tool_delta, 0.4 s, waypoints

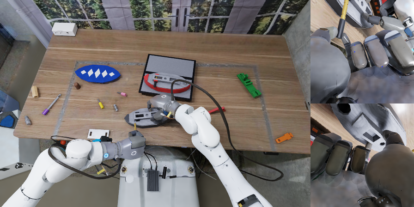R -29 794 313, -22 96 -15, 12 -13 -98, 27, tips -66 -145 226, -66 -185 228, -31 -144 132, -12 -150 120, 3 -158 114. L -95 779 193, -2 70 72, 99 -6 8, 9, tips -61 155 217, -61 172 218, -29 146 128, -12 151 120, 5 160 111. Camera 855, -1 91 42, 100 2 0

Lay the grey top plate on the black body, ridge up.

R500500500500500500473t500500500i500500500 L489509527500500500491t500500500i500500500r500500500
